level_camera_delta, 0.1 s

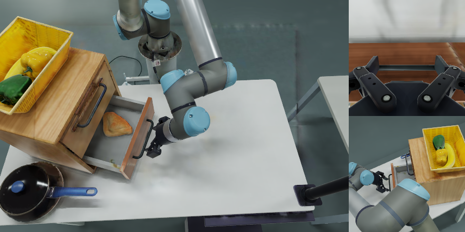R -99 799 323, -53 84 15, -28 0 -96, 88. Camera 887, -1 88 47, 100 1 0

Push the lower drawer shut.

R484499505500500500500
